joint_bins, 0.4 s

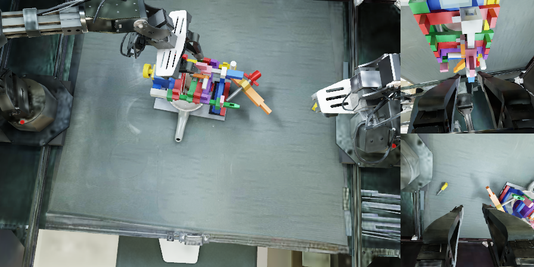R joints 5 -36 27 0 91 -99, -17 -274 266, -1 12 -99, -27 96 12, 28. L joints 15 1 10 -10 51 -153, 88 15 212, -2 -48 -87, 99 -13 5, 25. Camera -272 -11 1031, 23 1 -97, 7 -100 0

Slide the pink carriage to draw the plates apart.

128 128 128 128 128 128 113 129 82 144 140 183 190 105
